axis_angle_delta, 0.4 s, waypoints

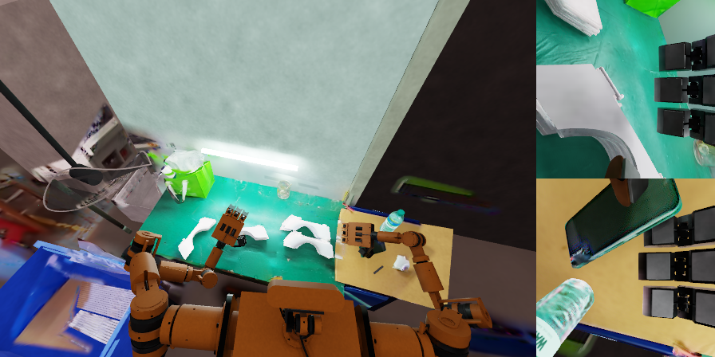R 484 -427 51, 5 -79 -61, -95 -22 21, 27, tips -134 -57 127, -128 -90 125, -103 -115 123, -82 -141 110. L 503 258 93, 22 8 -97, 86 45 23, 51, tips -134 58 130, -145 117 128, -119 143 128, -95 168 116. Camera -74 73 1258, 63 4 -78, 8 -100 1

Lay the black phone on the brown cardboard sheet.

right position: 2.8 0.4 0.2; rotation: 0.99 0.09 -0.08 9.5; gripper: 2.6; index: 0.0 0.0 0.0; middle: 0.0 0.0 0.0
left position: 0.1 0.0 0.2; rotation: -0.69 -0.70 0.18 0.9; gripper: 5.0; thumb: 0.0 0.0 0.0; index: 0.0 0.0 0.0; middle: 0.1 -0.1 0.0; ring: 0.1 -0.1 0.0
